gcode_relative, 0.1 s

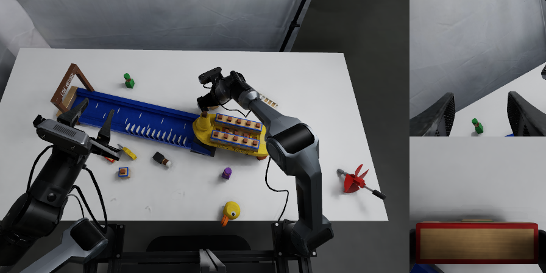R 475 -58 45, 32 17 -93, 46 -89 0, 99. L 242 212 391, 96 -25 -15, -29 -87 -39, 47. Camera -6 2 851, 38 -2 -92, -1 -100 2

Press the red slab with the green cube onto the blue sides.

T1 G91 G1 X0.2 Y0.1 Z-0.3 A0.0 B0.0 C0.0 S99.8
T2 G91 G1 X0.0 Y0.0 Z0.0 A0.0 B0.0 C0.0 S47.2
